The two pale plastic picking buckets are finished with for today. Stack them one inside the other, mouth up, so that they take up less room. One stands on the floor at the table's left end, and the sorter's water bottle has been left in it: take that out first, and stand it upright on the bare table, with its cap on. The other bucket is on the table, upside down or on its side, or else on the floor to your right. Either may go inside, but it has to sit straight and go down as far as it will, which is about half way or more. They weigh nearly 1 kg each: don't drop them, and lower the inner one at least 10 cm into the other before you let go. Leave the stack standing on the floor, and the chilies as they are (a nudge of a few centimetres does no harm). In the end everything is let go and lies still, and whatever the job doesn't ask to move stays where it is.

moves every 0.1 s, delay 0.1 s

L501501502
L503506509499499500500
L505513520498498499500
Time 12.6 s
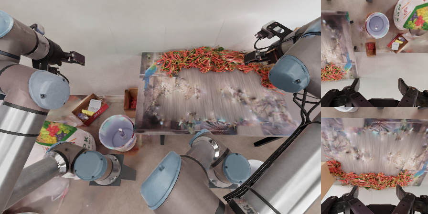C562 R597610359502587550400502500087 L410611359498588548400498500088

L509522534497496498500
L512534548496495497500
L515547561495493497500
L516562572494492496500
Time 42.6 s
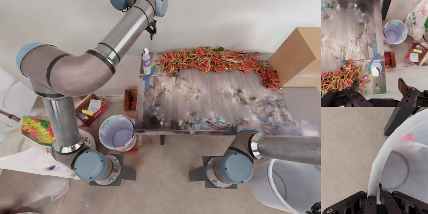C562 R692727216499600508492492599008 L475643434500600500400500509088

R500406501
R500426501
R499424501
R499421501
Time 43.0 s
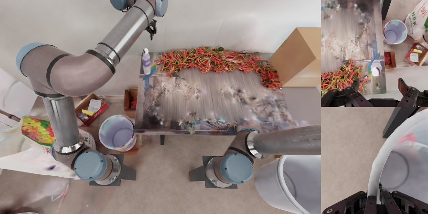C562 R692709215499600508492492599008 L475643434500600500400500509088

R500413501
R500430500
R500426500
R500422501
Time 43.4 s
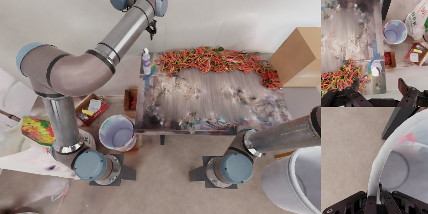C562 R692690215499600508492492599008 L475643434500600500400500509088

R500413500
R500430501
R500426501
R499422501
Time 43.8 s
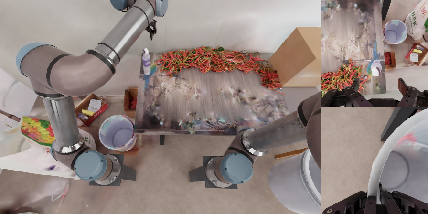C562 R692672215499600508492492599008 L475643434500600500400500509088

R500418501
R500415500
R500424500
R500433501
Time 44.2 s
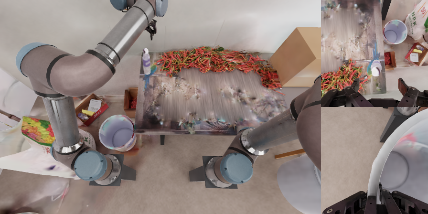C562 R693651215499600508492492599008 L475643434500600500400500509088

R499453501
R499470501
R500483501
R500492500
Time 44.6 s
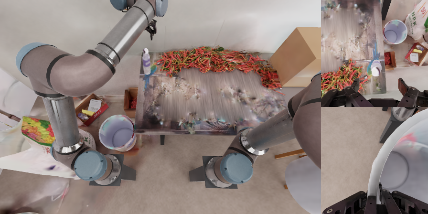C562 R692640215499600508492492599008 L475643434500600500400500509088

R500496500
hold
hold
hold
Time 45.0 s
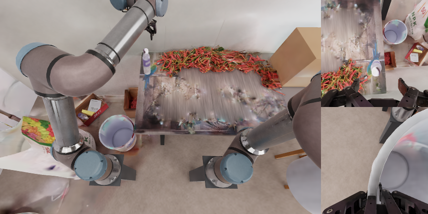C562 R692638216499600508492492599008 L475643434500600500400500509088

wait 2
R498499500
R490492502500498500492
R479480507500495500492
R463467513500491500492
R447453520499488500492
R430441529499484500492
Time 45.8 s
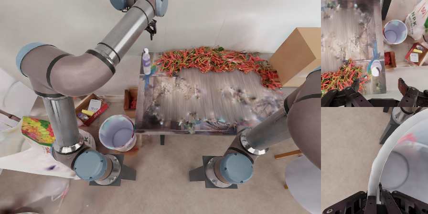C562 R688634217499600508488492599008 L475643434500600500400500509088

R415432539499481500492
R400427552499478501492
R419443543499482501492
R410444555499481501492
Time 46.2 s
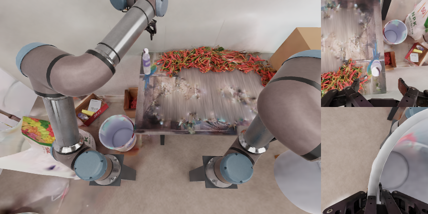C562 R669619225499600507474493596008 L475643434500600500400500509088

R401447567499478501492
R419459557499483501492
R406460573499479501492
R500500500500500500490
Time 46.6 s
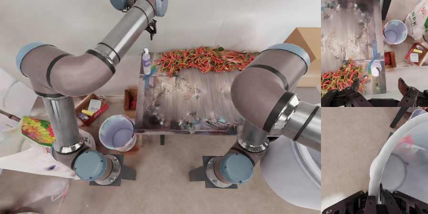C562 R654609234498600506463494593010 L475643434500600500400500509088

R500500500500500500490
R516508487500504500485
R518508486500504500485
R512506492500502500488
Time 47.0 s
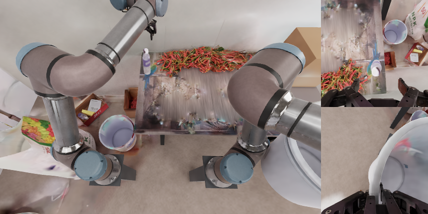C562 R652608236498600505461494592011 L475643434500600500400500509088

R506503496500501500490
R503502499500500500491
R502501500500500500491
R500501501500500500491
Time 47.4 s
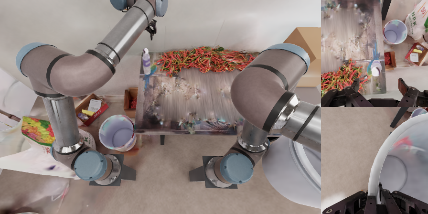C562 R654609234498600505463495593009 L475643434500600500400500509088

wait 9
R502500501
R507501507501498501491
R514501517501495501491
R522502531501491501491
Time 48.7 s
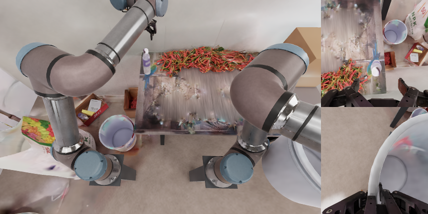C562 R654609235498600506462494592009 L475643434500600500400500509088

R530502546501487501491
R535503562502484501491
R539504577502481502491
R538506593502478502491
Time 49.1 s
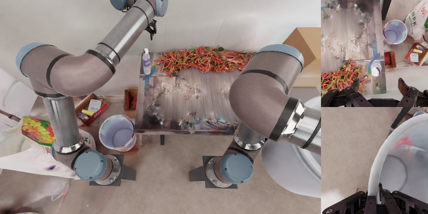C562 R660610245496600506454493588009 L475643434500600500400500509088

R535507607502476503491
R528509621501474503491
R519510633501472504491
R511508605501478503491
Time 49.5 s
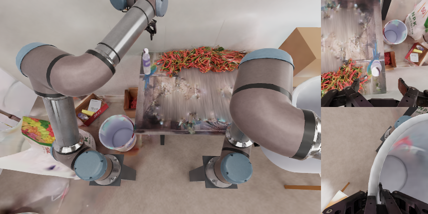C562 R669612273492599507436490576009 L475643434500600500400500509088

R501508611500478503491
R490509616500478503491
R479511627500476503491
R480509603500481502491
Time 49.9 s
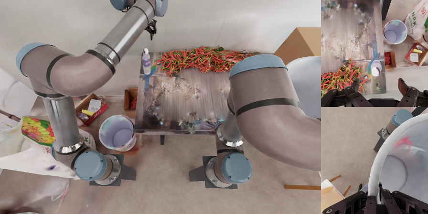C562 R669614296489599505425488565009 L475643434500600500400500509088

R469510605499480503491
R460510605499480503491
R450511608498478503491
R442511606498478503491
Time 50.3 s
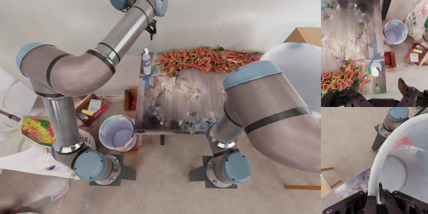C562 R663616322485599503415486551009 L475643434500600500400500509088

R439511598498480502491
R441510584499482502491
R448509568499486501491
R460506549499489501491
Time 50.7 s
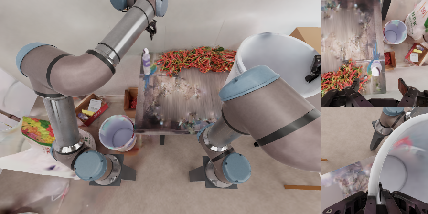C562 R649619345483599498408485536009 L475643434500600500400500509088

R473504531499493501491
R484502518500496500491
R492501510
R496500506
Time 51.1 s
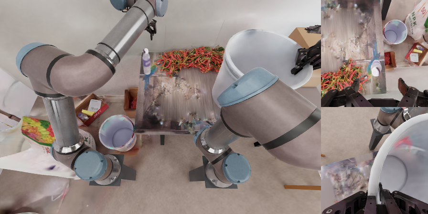C562 R641620354482598496406484530009 L475643434500600500400500509088

R498500504
R499500503
hold
hold
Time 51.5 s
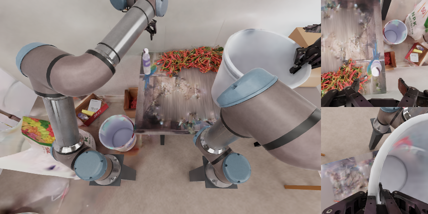C562 R640620355483598497406484529009 L475643434500600500400500509088

hold
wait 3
R493504503
R474513514500497500491
R444528528500494500491
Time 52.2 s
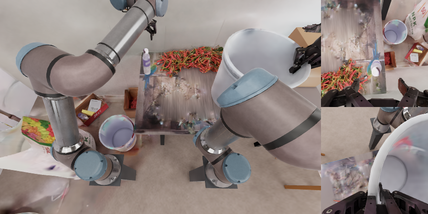C562 R640620356483598497406484529009 L475643434500600500400500509088

R408545539500490500491
R375559543500486500491
R393550533500488500491
R376557526500487500491
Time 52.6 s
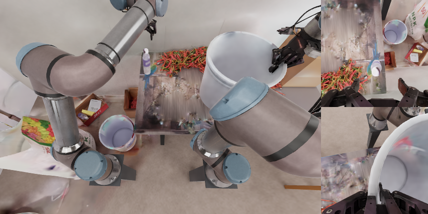C562 R622629364483598495404484522009 L475643434500600500400500509088

R408542514500491500491
R393549507500489500491
R387551498500489501491
R408541495500491501491
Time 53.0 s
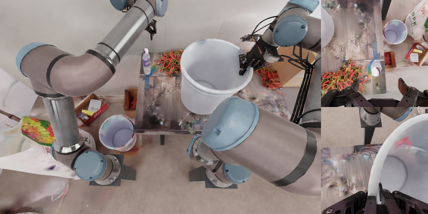C562 R593643369484598494402484512009 L475643434500600500400500509088

R411540489500491501491
R431532488500493500491
R451523490500495500491
R469514493500497500491
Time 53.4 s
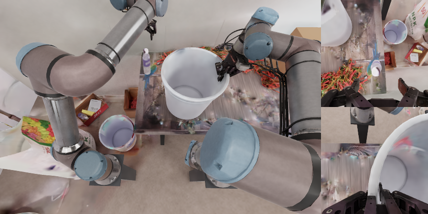C562 R574651367483598492401484506009 L475643434500600500400500509088

R484508496
R492504497
R496502498
R498501499
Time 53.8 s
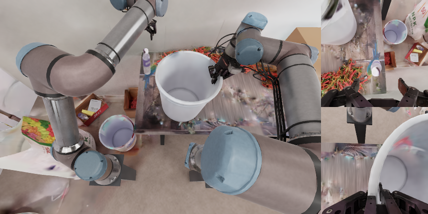C562 R569653366484598492401484504009 L475643434500600500400500509088

hold
hold
hold
hold
R500500499500500500540
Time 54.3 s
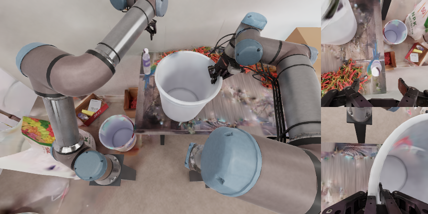C562 R569653366484598493401484504009 L475643434500600500400500509088

R500500499500500500540
R500499499500500500540
R500499499500500500540
R503488499499500500540
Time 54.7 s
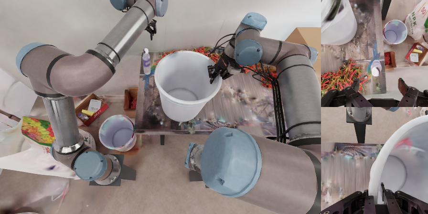C562 R568653366484598493401484504026 L475643434500600500400500509088

R504478499499500500540
R508458500499500500539
R511441500500500500539
R523432500500500500530
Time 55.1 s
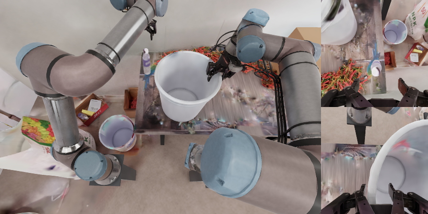C562 R568649366483598492401484503063 L475643434500600500400500509088

R533427499500500500517
R548432499
R559438498
R563447498
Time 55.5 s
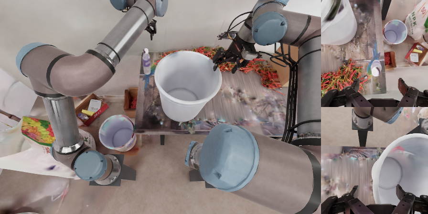C562 R576630366483598492401483503087 L475643434500600500400500509088

R563454498
R556462498
R549468498
R535478499
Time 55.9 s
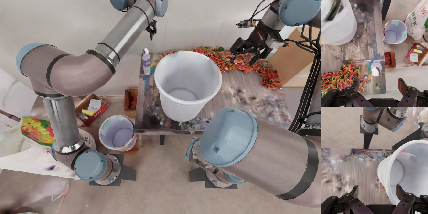C562 R589621366483598492401483503087 L475643434500600500400500509088

R524486499
R515493499
R509497499
R506499499
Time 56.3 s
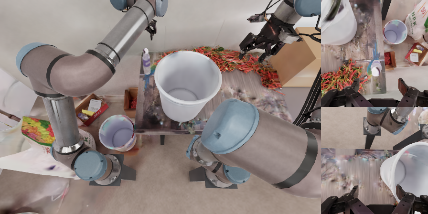C562 R595616366483598492401483503087 L475643434500600500400500509088

R505499499
R504500499
R502500499
hold
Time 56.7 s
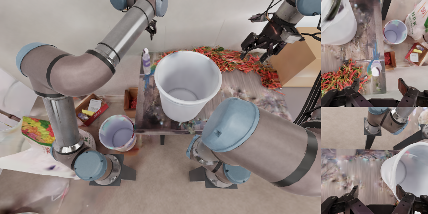C562 R596616366483598492401483503087 L475643434500600500400500509088

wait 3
L513493489499505499500
L542476458499518498500
L574456416498535496500
L568458420498533496500
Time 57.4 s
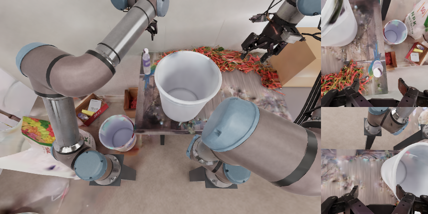C562 R596616366483598492401484503087 L479641431500600500401500514088

L580448391498543495500
L559461415498533496500
L559459401498537495500
L547465412498532496500
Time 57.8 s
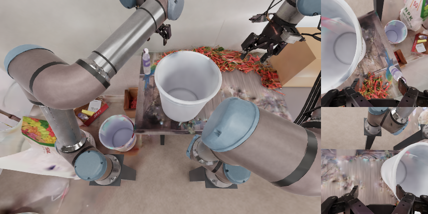C562 R596616366483598492401484503087 L497630410504600497410504544088

L534474432498524497500
L521483454499516498500
L511491474499509499500
L505495487500505499500
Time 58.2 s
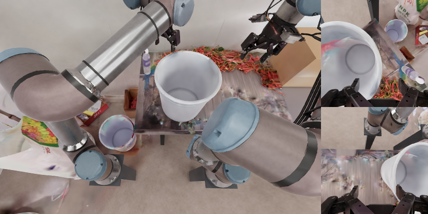C562 R596616366483598492401483503087 L506623393506600495422507562088

L503498493
L501499496
L501499498
hold
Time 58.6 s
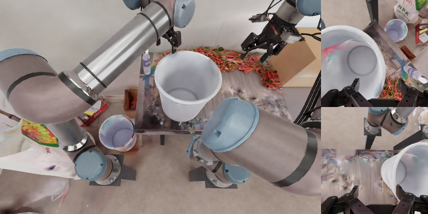C562 R596616366483598492401483503087 L507622390506600495424508565088

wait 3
L500510502
L501532504
L501562505
L499587504
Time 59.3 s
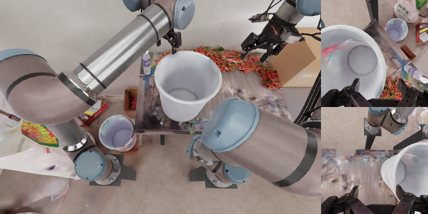C562 R596616366483598492401483503087 L508626390506600495424508565088

L496598502
L494588499
L494563498
L495539498
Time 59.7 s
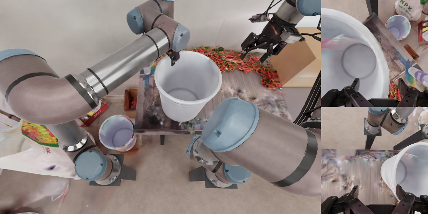C562 R596616366483598492401483503087 L508646391506600495424508565088

L496521499
L497510500
L498505500
L499502500
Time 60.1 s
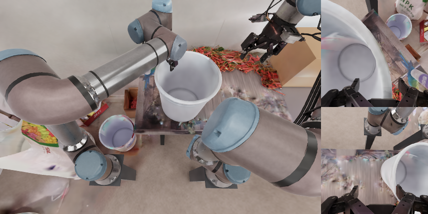C562 R596616366483598492401484503087 L507653390506600495424508565088

hold
hold
hold
hold
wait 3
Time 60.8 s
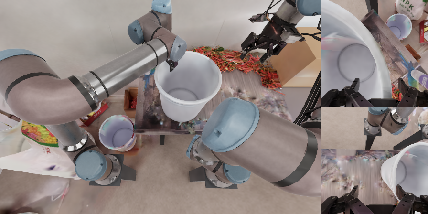C562 R596616366483598492401483503087 L506653390506600495424508565088

hold
hold
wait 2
L500500500500500500460
L500500500500500500460
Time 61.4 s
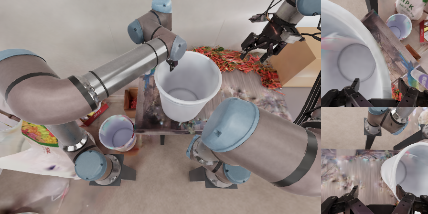C562 R596616366483598492401483503087 L506653390506600495424508565088

L500500500500500500460
hold
L500500500500500500460
L500500500500500500460
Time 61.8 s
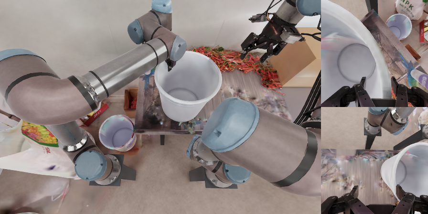C562 R596616366483598492401483503087 L506653390506600495424508565048

L500500500500500500460
L500500500500500500460
L500500500500500500464
L500500500500500500478
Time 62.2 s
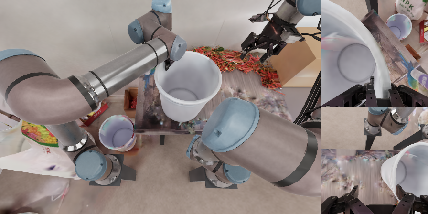C562 R596616366483598492401483503087 L506653390506600495424508565016

L500500500500500500491
L500500500500500500492
L500500500500500500492
L500500500500500500492
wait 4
L494491500
L489481499
L481467499
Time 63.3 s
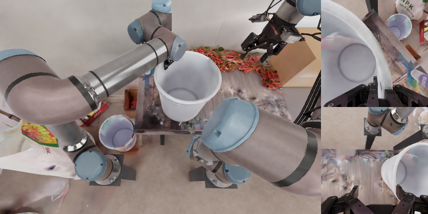C562 R596616366483598492401483503087 L506652390506600495424508565008

L476456499
L476454498500500500493
L477456498500500500493
L483467498500500500493
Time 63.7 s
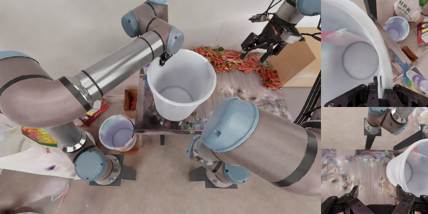C562 R596616366483598492401483503087 L501644390506600495424508565008

L489478499
L494487500
L497493500
L498496500
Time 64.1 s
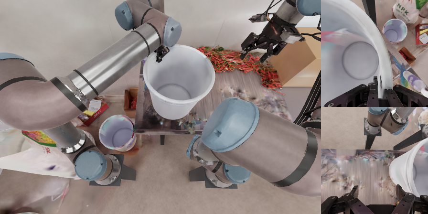C562 R596616366483598492401483503087 L498638390505600495424508565008

L499497500
hold
hold
hold
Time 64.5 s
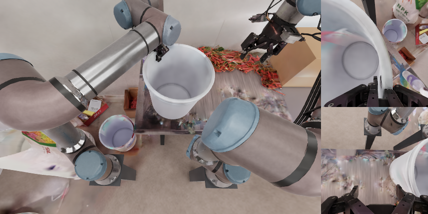C562 R596616366483598492401483503087 L497637390506600495424508565008

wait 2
L496502502
L481503507500501500493
L458506514499502500492
L430509521499504501493
L402511525499505501493
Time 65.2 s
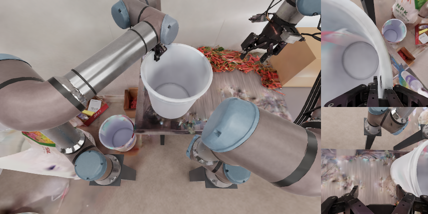C562 R596616366483598492401483503087 L492638392506600495425508565008

L377514524498507501493
L397512518498506501493
L384513512498506500492
L373514505498507500493
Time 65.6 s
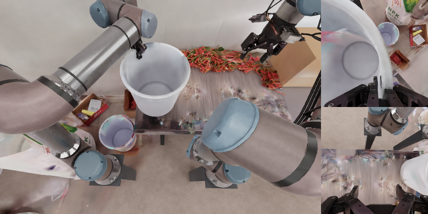C562 R596616366483598492401483503087 L466640397505600493428508569008

L397512501498506500493
L385513494498506500493
L379514486497507499493
L370516478497507499493
